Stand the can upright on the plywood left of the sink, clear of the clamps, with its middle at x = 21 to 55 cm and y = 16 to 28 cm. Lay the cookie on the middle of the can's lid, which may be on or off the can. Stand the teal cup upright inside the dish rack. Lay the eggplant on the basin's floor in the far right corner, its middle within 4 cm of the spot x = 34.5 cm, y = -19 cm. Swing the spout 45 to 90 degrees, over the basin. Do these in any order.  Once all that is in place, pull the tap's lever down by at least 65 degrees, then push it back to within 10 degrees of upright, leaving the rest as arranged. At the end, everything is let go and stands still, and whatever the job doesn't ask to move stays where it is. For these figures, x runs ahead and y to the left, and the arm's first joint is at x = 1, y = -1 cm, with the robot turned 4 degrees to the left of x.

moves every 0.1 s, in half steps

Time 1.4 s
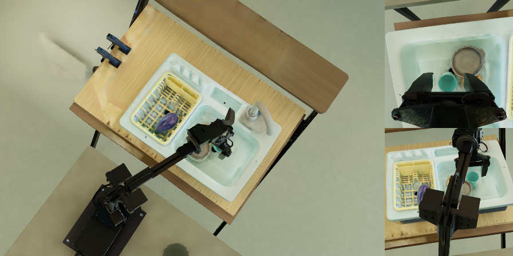C580 R523843295498599486424507564050

R482500509506500500476
R462502517510500498476
R431506527516498496486
R411510537522496491500
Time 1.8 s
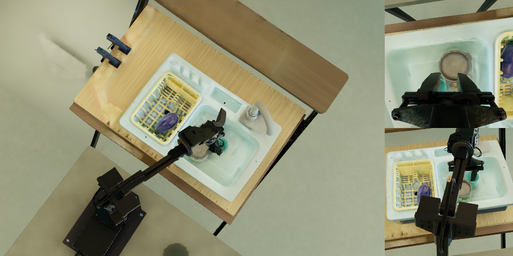C580 R515844297498600494426502567027

R430520529517494493500
R459530516509494496500
R483524507
R492510501
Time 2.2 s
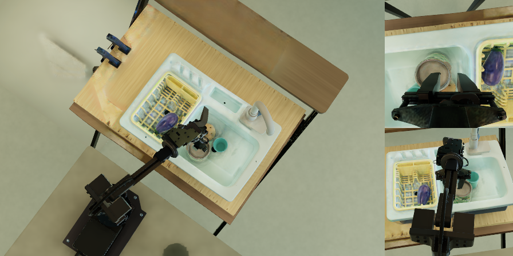C580 R508848300499600500425499566027

hold
hold
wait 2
R500516500497498497500
R500532500495496498500
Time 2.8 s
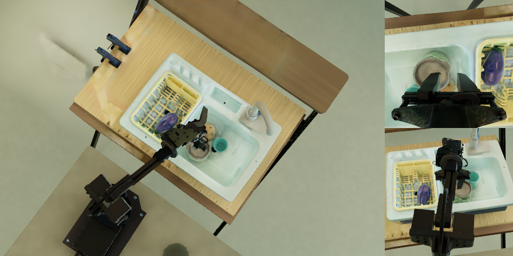C580 R508849301501600501425500566027

R498536501
R499532498
R499522498
R501514497
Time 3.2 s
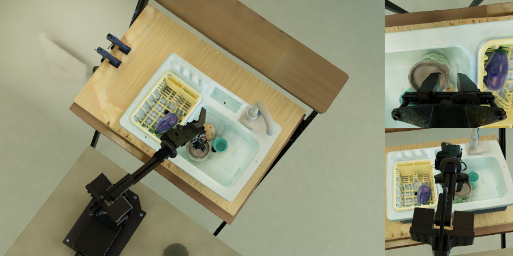C580 R507852301501600502424500565027

R501508497
R501508497
R501508497
R501508497
R500504500
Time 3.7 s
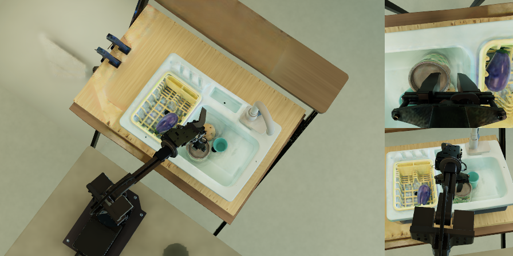C580 R507853301501600501424501565027

hold
hold
hold
R500502500500500500474
R502504499498500501474
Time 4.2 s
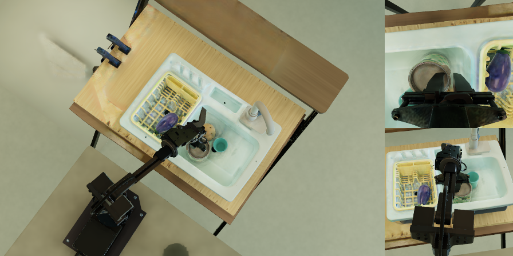C580 R508853301501600500424501565011

R502502499498500501487
R500500500500500500493
R498502501500500500493
R498502501500500500493
R503478501
R505456502503502497493
R503430503
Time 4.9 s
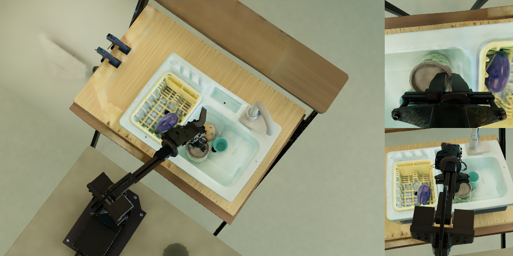C580 R507852301500600498424501565008

R503410503
R503420503505500496493
R503440501505500496493
R500466500
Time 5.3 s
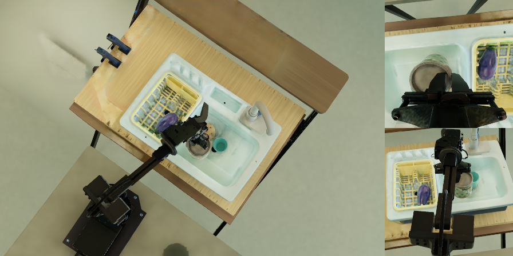C580 R508840301500600499424501565008

R500480500
R498488501
R498488501
R500488500
R500488500
